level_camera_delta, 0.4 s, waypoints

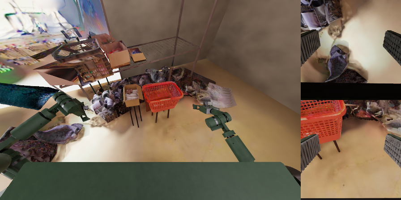R 421 715 568, 1 65 76, 100 0 -1, 85. L -519 700 468, -15 94 31, 41 34 -84, 85. Base. Camera 1476, -1 75 66, 100 1 0

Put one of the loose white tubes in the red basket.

R500500500 L500500500500500500500 B518491479
